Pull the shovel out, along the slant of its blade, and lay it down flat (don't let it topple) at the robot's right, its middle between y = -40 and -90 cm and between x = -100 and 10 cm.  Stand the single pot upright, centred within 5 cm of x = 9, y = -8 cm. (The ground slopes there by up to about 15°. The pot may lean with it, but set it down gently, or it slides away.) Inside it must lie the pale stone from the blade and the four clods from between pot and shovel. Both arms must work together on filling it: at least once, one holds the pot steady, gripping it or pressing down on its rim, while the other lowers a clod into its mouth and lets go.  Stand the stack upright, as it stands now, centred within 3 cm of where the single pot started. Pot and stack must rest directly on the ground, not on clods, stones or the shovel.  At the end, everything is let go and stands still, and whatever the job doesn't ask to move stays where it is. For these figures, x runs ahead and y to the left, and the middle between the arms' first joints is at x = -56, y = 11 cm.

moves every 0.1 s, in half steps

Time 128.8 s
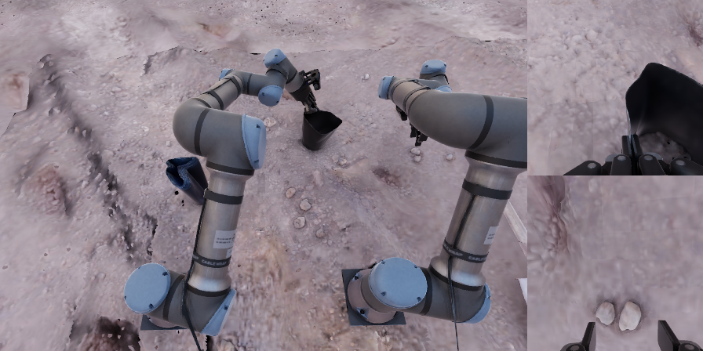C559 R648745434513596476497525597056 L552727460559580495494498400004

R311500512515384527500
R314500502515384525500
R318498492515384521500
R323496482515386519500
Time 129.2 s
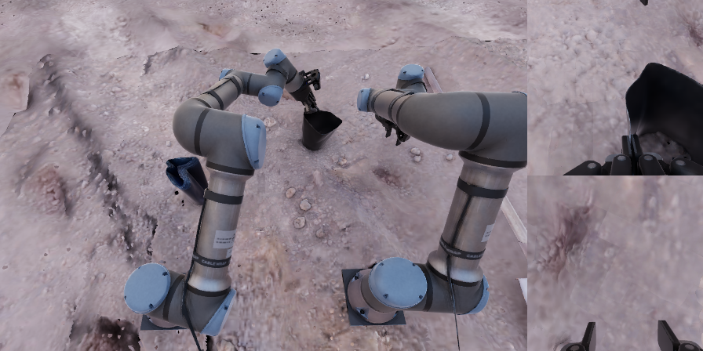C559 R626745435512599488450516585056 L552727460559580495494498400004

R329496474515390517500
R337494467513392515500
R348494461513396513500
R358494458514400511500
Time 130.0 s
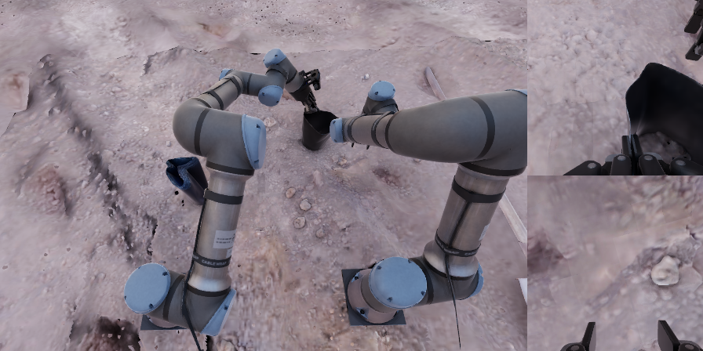C559 R591743427504600507402502520056 L552727460559580495494498400004

R414494456512434505500
R428494459510442502500
R442494463508452502500
R453496470508462502500
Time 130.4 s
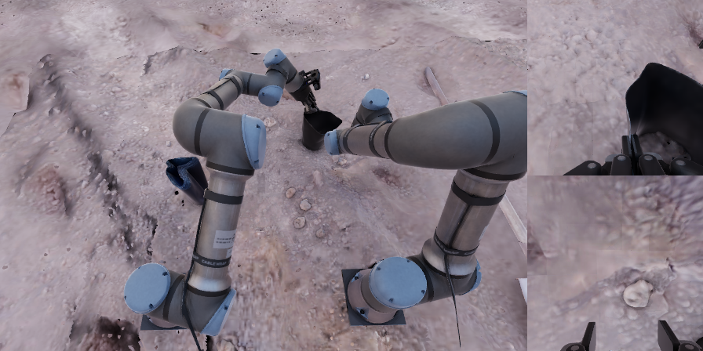C559 R582743422500599512400500496056 L552727460559580495494498400004

R467496478506474502500
R479498485504484500500
R488500491502490500500
R494500494
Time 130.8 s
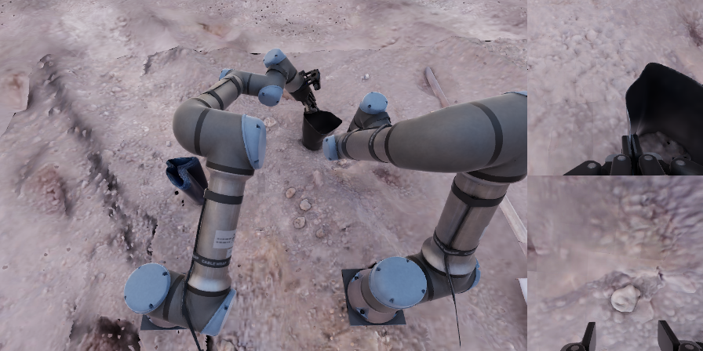C559 R579742420498599514401500487056 L552727460559580495494498400004

R496500496
hold
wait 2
R498524502500500502500
R497576512498500508500
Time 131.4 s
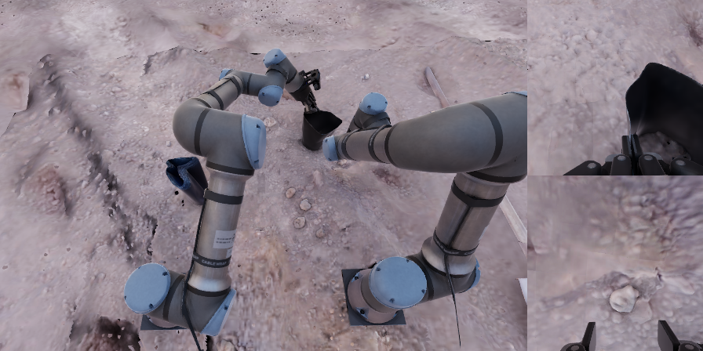C559 R578743420498599514401500486056 L552727460559580495494498400004

R497628518497500514500
R499644518497500516500
R501614516497500514500
R502578508500500510500
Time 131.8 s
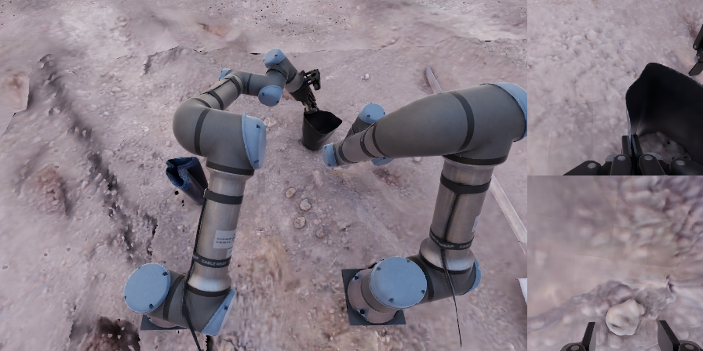C559 R578757422492599513401494486056 L552727460559580495494498400004

R502544504
R502522502
R502510502
R502506500
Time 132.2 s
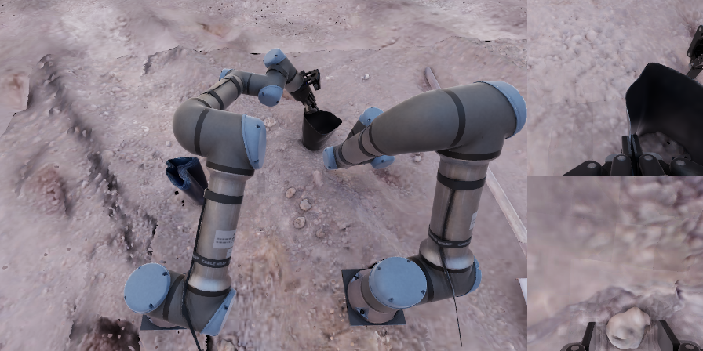C559 R578761422490599513401492486056 L552727460559580495494498400004

hold
hold
hold
R500500500498500500460
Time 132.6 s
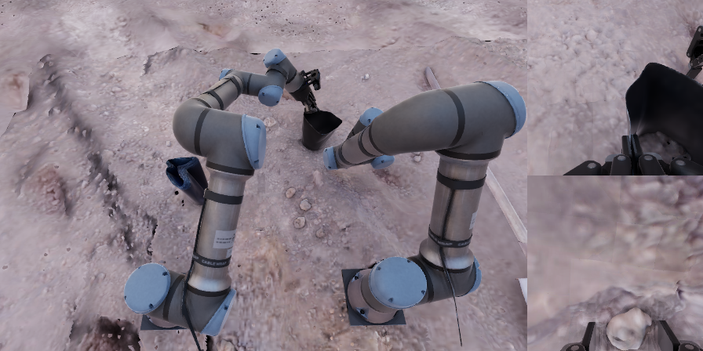C559 R578761422490599513401492486056 L552727460559580495494498400004

R500500500498500500460
R500500500498500500460
hold
R500498500500500500460
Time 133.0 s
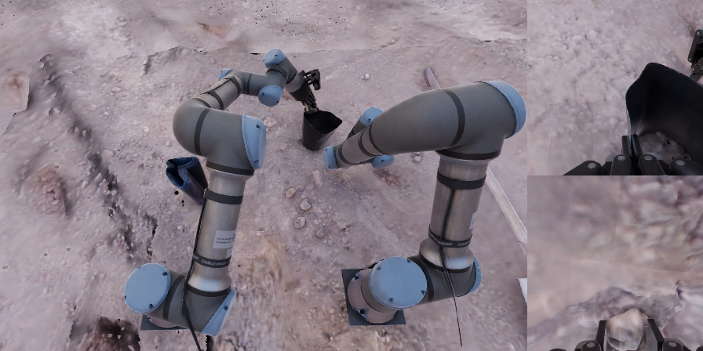C559 R578761422490599512401492486038 L552727460559580495494498400004

R502498500500500498462
R502486500500500498463
R502476500500500500463
R500464500
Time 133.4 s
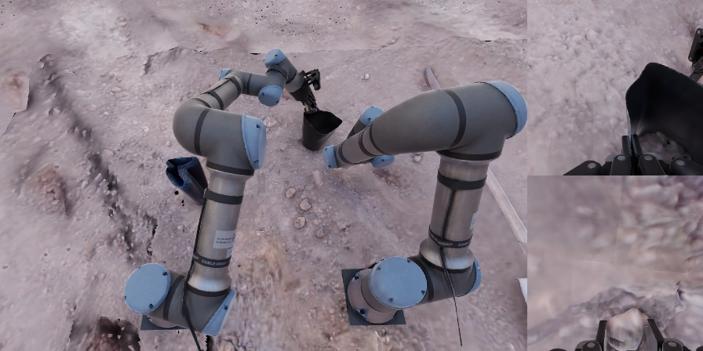C559 R578761422490599512401492486038 L551727460559580495494498400004

R498456502
R498452502
R500450502
R500462502
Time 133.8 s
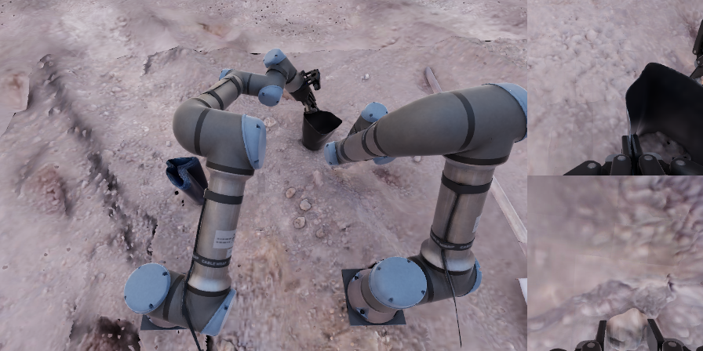C559 R578756422490599512401492486038 L551727460559580495494498400004

R500472502
R500482502
R500490502
R500494502
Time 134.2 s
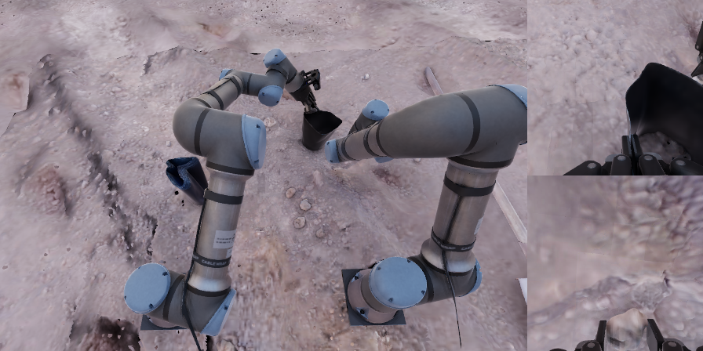C559 R578753422490599512401492486038 L551727460559580495494498400004

R500494502
R500496502
R500496502
R498496502
R498496500
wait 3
R496486506
R489456522502498504490
R482410541500496508490
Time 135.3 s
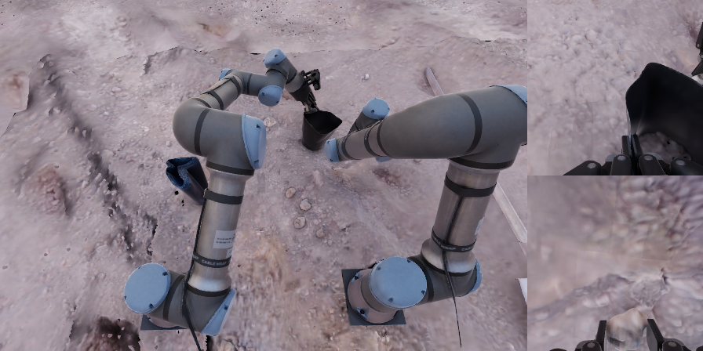C559 R578751423489599512401491486038 L551727460559580495494498400004

R473354561499492512490
R469302567499490518490
R469264565499490520490
R472250551499490520490
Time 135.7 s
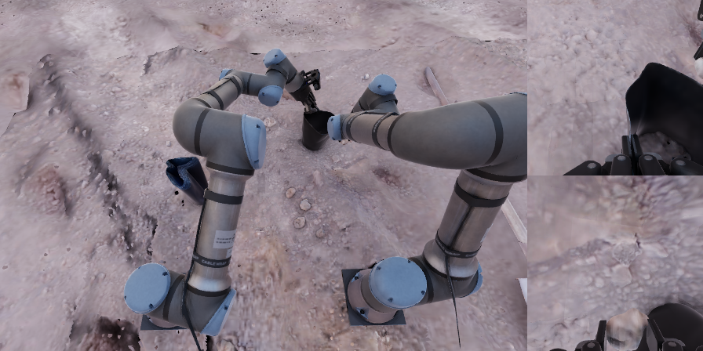C559 R574731430483598511403485482038 L551727460559580495494498400004

R480304533499492516490
R485322519501492514490
R490364510502494510490
R494406506502496506490
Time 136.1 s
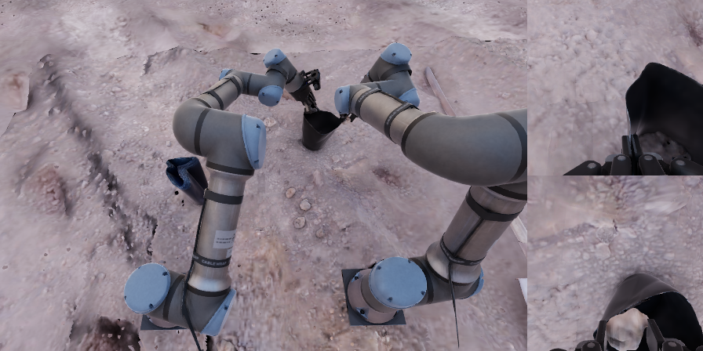C559 R572708434476597510405479479038 L551727460559580495494498400004

R496440502
R498468502
R500482502
R500490502
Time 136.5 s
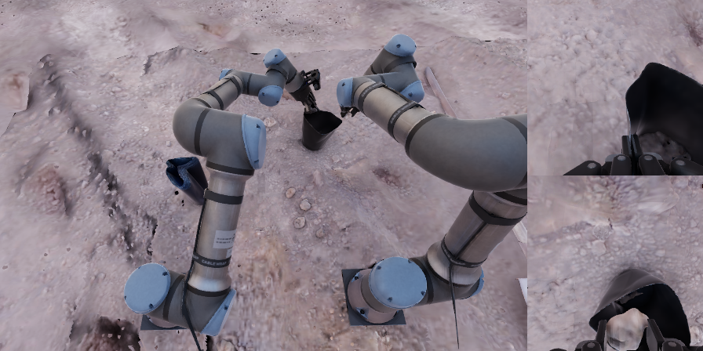C559 R571703434475596510405478478037 L551727460559580495494498400004

R500494502
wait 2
R479538523
R429630567
R377724599
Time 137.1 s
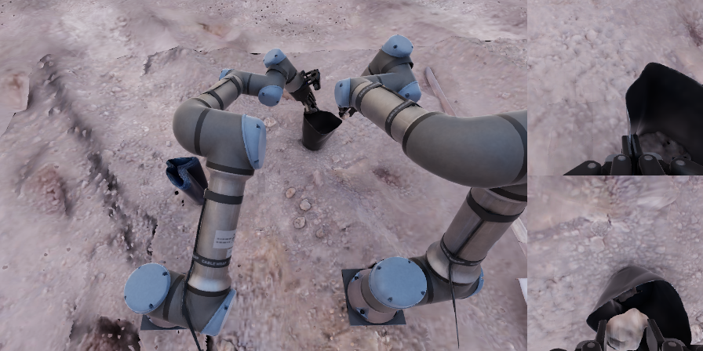C559 R568708437475596511405478478037 L551727460559580495494498400004

R388706587
R389706573
R424642545
R451594526
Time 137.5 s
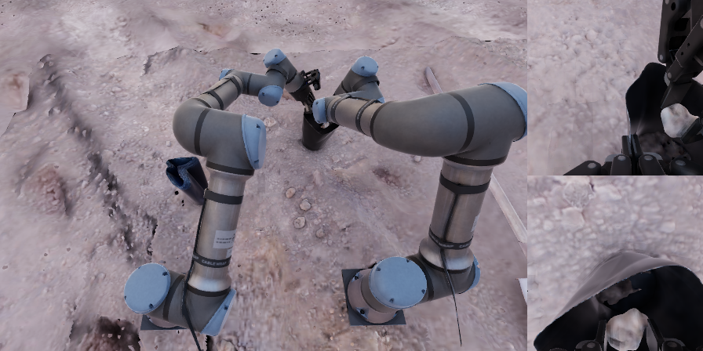C559 R555731446475596511405478478037 L551727460559580495494498400004

R473554513
R486528505
R494516502
R496510500
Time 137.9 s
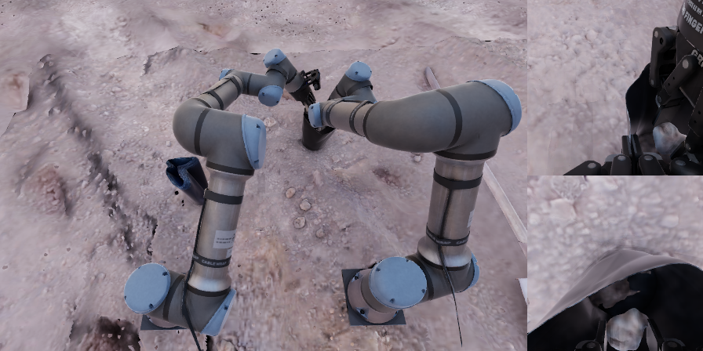C559 R553736448475596511405478478037 L551727460559580495494498400004

R498506500
R500506500
R500504500
R500504500
R500504500
R500504500
R500504500
R500504500
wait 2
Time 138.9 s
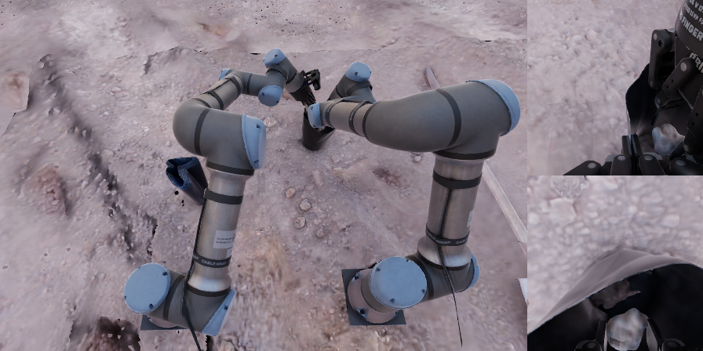C559 R553736448475596511405478478037 L551727460559580495494498400004

hold
hold
R500500500500500502514
R500498500500500502511
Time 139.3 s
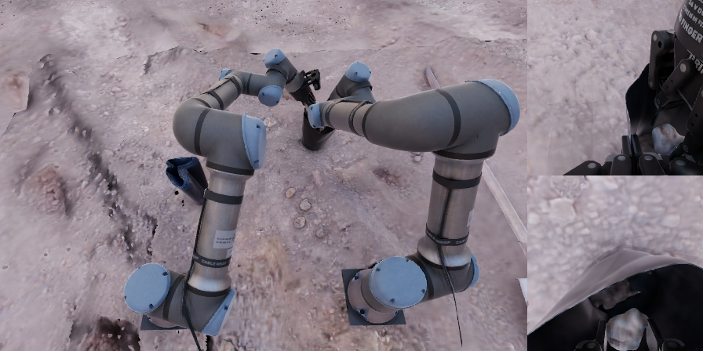C559 R553736448475596511405478478037 L551727460559580495494498400004

R500498500500500500511
R500498498500500500511
R502498500500500500511
hold
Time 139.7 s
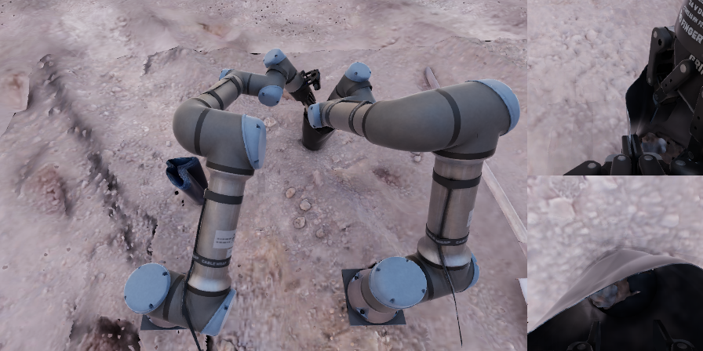C559 R553736448475596511405478478048 L551727460559580495494498400004

hold
hold
hold
hold
R509466484
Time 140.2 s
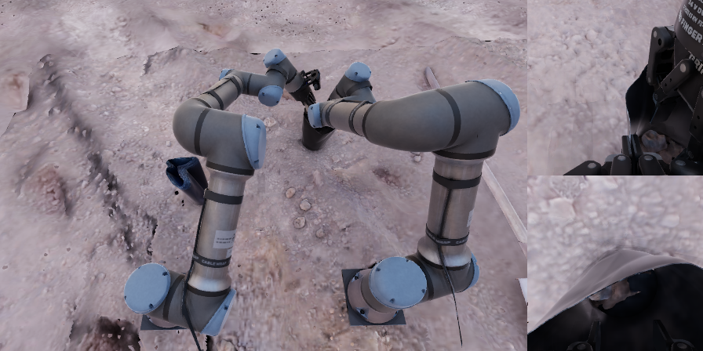C559 R553736448475596510405478478048 L551727460559580495494498400004

R524396451
R540330414
R547320400
R538358416
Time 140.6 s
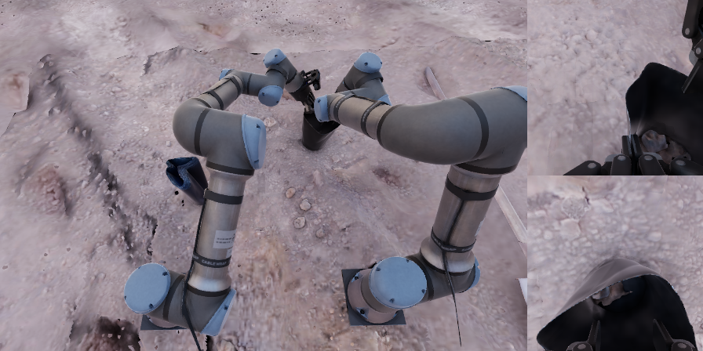C559 R557720440475596511405478478048 L551727460559580495494498400004

R525408441
R514450465
R507476482
R502490490
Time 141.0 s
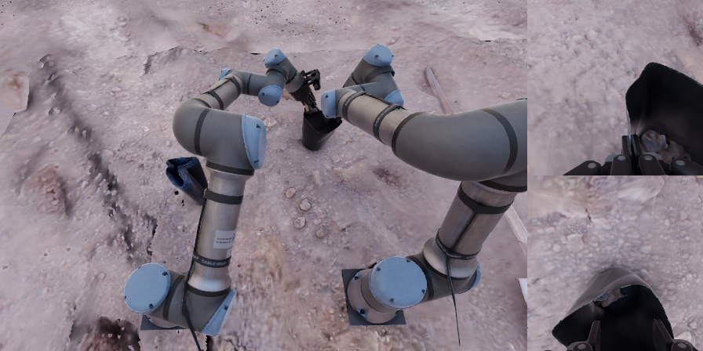C559 R559712435475596511405478478048 L551727460559580495494498400004

R502496494
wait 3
R496504496
R486508491496504500500
R473516483494510500500
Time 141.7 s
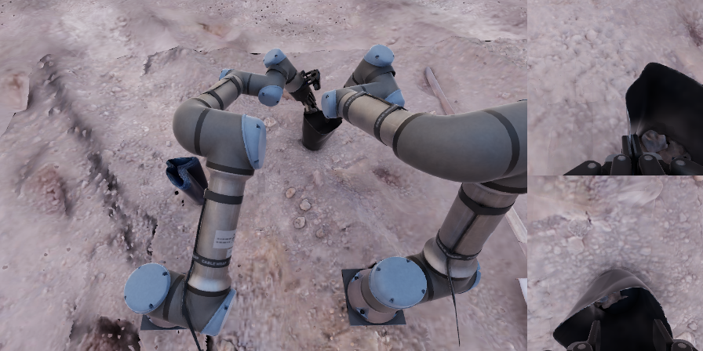C559 R559712434475596510405478479048 L551727460559580495494498400004

R455526472490518498500
R438536457488524495500
R424546445486532495500
R411554430482538493500
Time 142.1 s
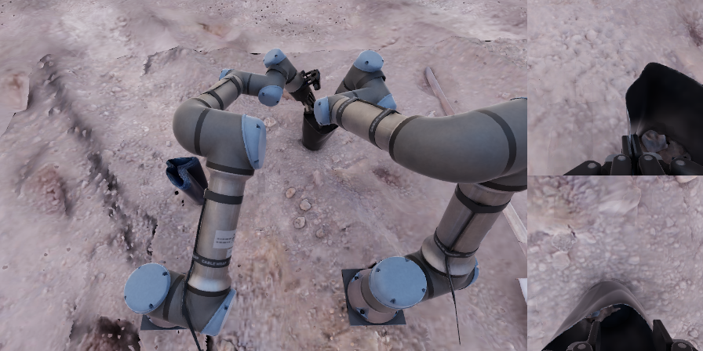C559 R552716429477597508403478489048 L551727460559580495494498400004

R404560418482544491500
R398566405480548491500
R397570395480552489500
R399572387483554487500
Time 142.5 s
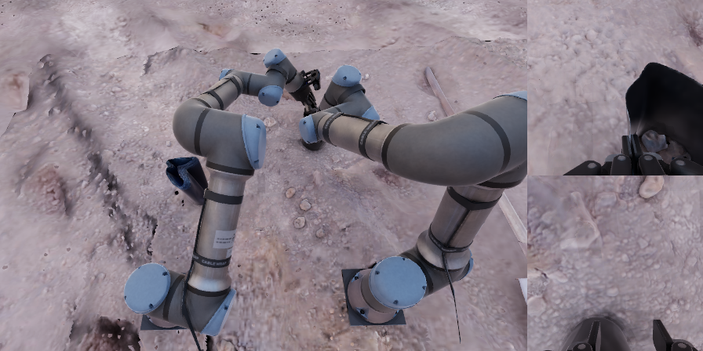C559 R540723418482598503402482510048 L551727460559580495494498400004

R405572382485556485500
R411570378487556483500
R419568378489558483500
R429564379491556484500
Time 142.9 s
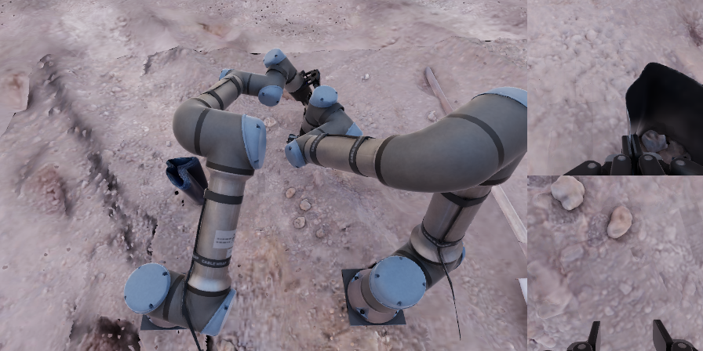C559 R529732404489599501406489534048 L551727460559580495494498400004

R439560383493554484500
R449556390495550486500
R459550398497546486500
R466544410499542488500
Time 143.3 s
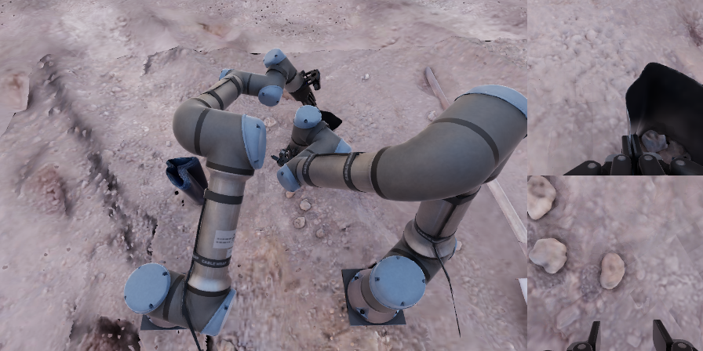C559 R523739390495600499415496553048 L551727460559580495494498400004

R473536423500536490500
R481528439500528492500
R486520455500520494500
R491512472500514496500
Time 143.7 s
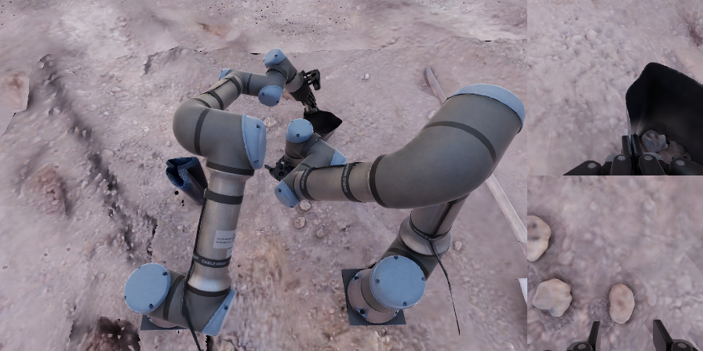C559 R521743382499600500423500564048 L551727460559580495494498400004

R495506486502508498500
R496504494
hold
hold
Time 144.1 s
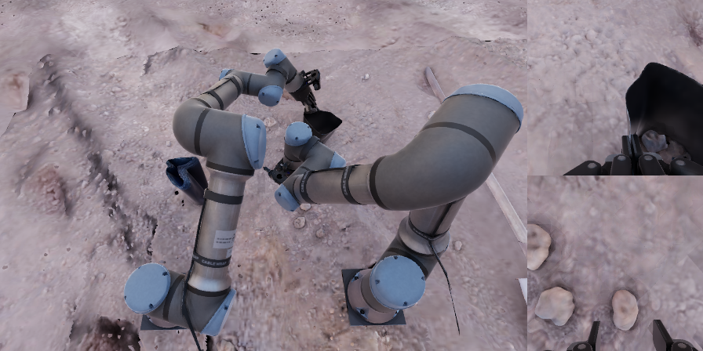C559 R520743381500600500425500566048 L551727460559580495494498400004

hold
hold
hold
R498524500
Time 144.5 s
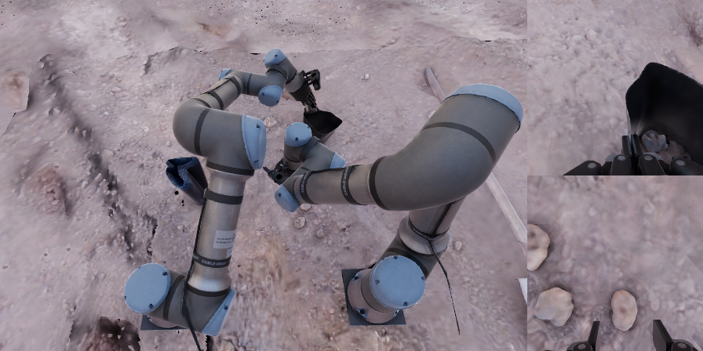C559 R520743381499600501425499566048 L551727460559580495494498400004

R498566500
R500590498
R500580498
R500558498
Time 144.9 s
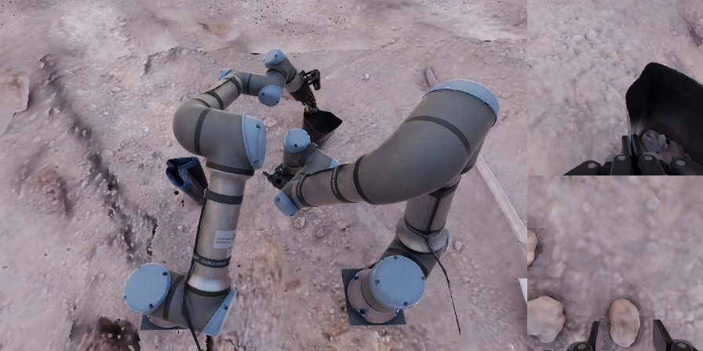C559 R520751381499600501425499566048 L551727460559580495494498400004

R502534498
R502518498
R502508500
hold
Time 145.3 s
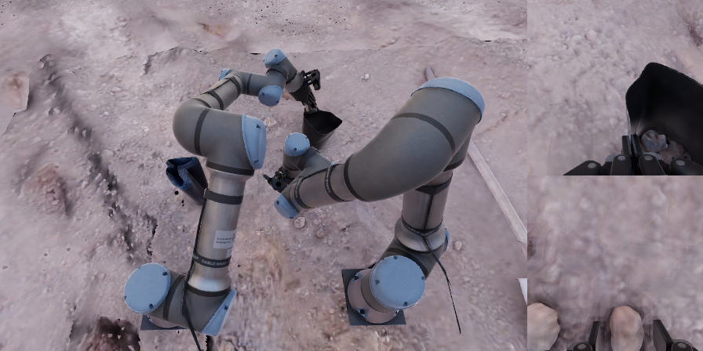C559 R520755381499600501425499566048 L551727460559580495494498400004

hold
R500494500
R500494500
R500494500
R500494500
R500494500
R500494500
R500494500
R500496502
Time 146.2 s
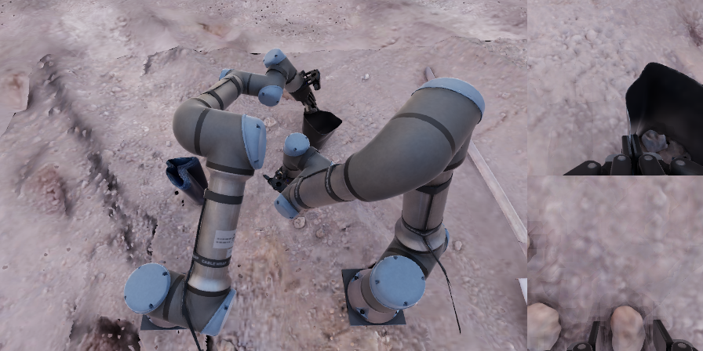C559 R520755381500600500425499566048 L551727460559580495494498400004

hold
hold
hold
R500500502500500500460
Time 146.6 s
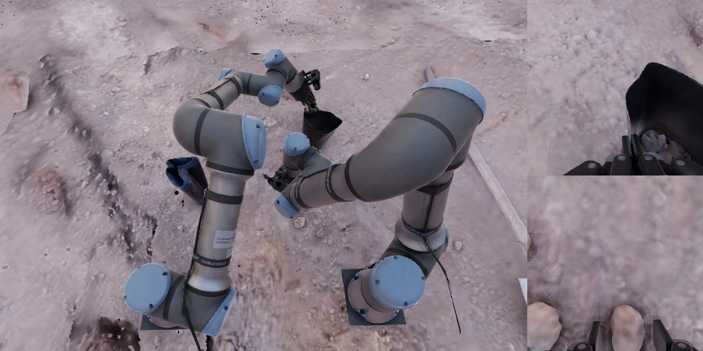C559 R520755381500600500425499566048 L551727460559580495494498400004

R500500500500500500460
R500500500498500500460
hold
R500498500500500500460
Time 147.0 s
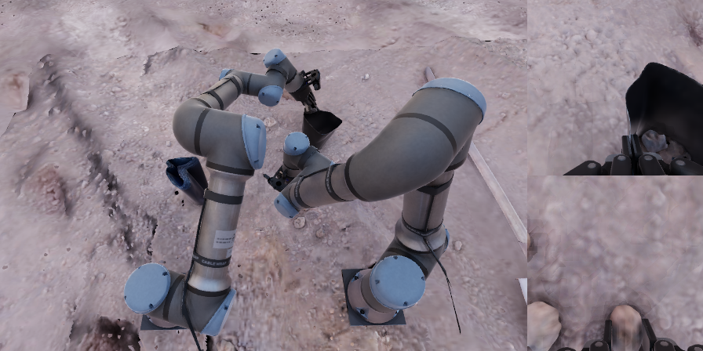C559 R520754381500600500425500566028 L551727460559580495494498400004

R500500500500500500472
R500488500500500500472
R500476500500500500472
R500466500
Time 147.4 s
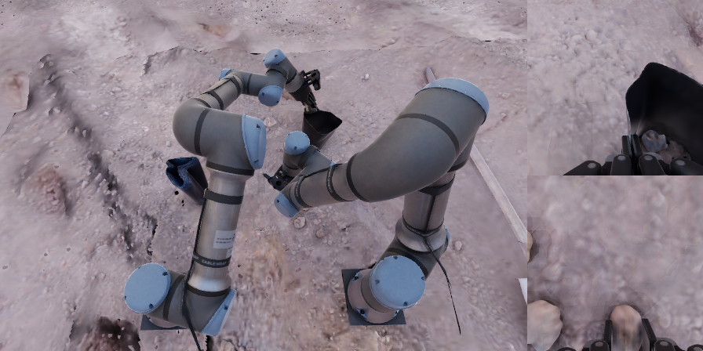C559 R520753381500600500425500566028 L551727460559580495494498400004

R500460500
R500456500
R500454500
R500466500
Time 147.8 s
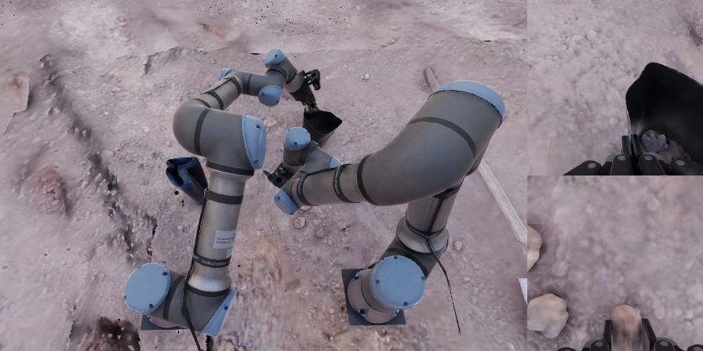C559 R520748381500600500425500566028 L551727460559580495494498400004

R500476500
R500488500
R500494500
hold
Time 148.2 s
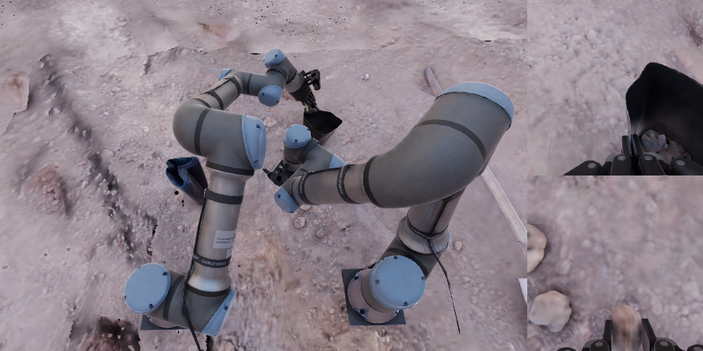C559 R520746381500600500425500566028 L551727460559580495494498400004

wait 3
R500498502
R502496510500496500490
R503490522500490502490
R506482536500482504490
R510474550500474508490
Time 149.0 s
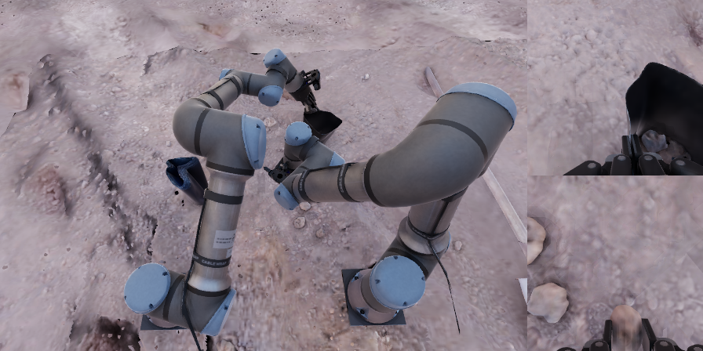C559 R520744383499600500422499563028 L551727460559580495494498400004

R515468567500468510490
R522460579501462512490
R530454591503456512490
R537446602505452514490
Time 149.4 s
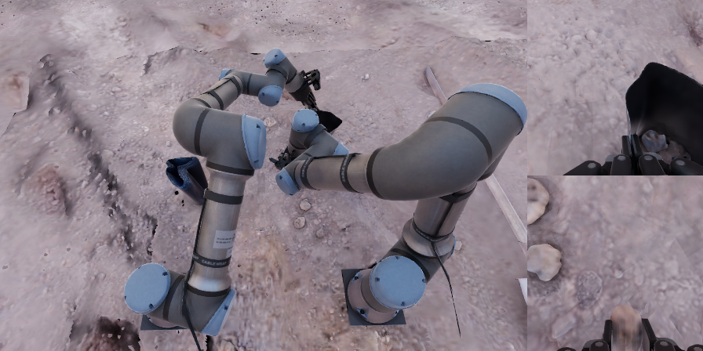C559 R522740392494600500414495550028 L551727460559580495494498400004

R547440610507448514490
R557434617509444516490
R567430619511444515490
R575426619513442515490
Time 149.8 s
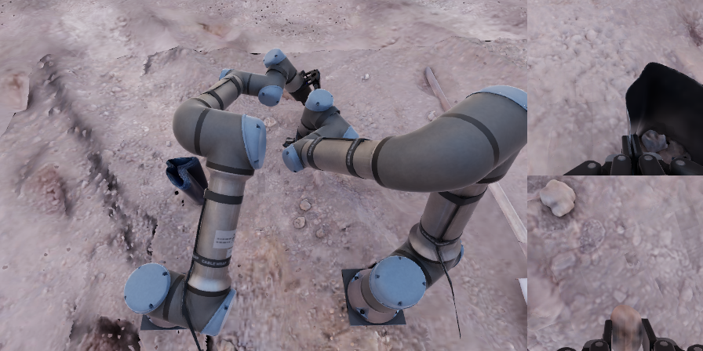C559 R529732406487599502405487529028 L551727460559580495494498400004

R581424618515442515490
R587424614517444513490
R591426606520446511490
R592428598520450511490
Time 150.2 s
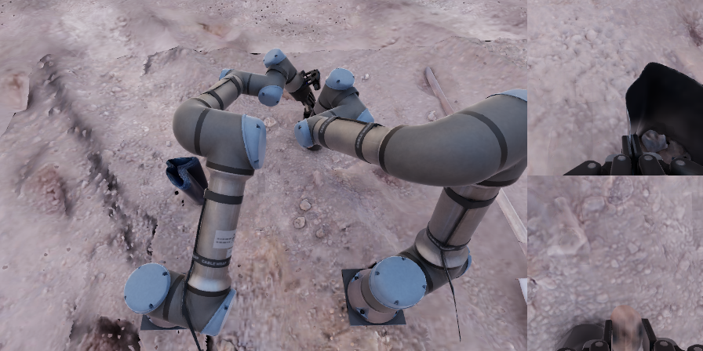C559 R539722420481598505402481505028 L551727460559580495494498400004

R590432588520454509490
R583440576518460507490
R573448563516464505490
R562458551514472503490
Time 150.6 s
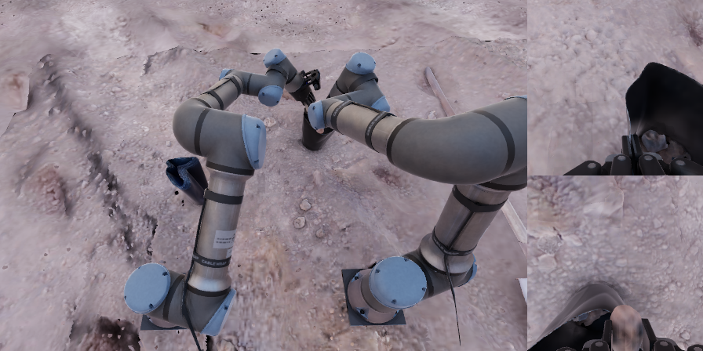C559 R549714430476597509403478486028 L551727460559580495494498400004

R544470536510480502490
R529482523506486502490
R517492513504492500490
R508498506
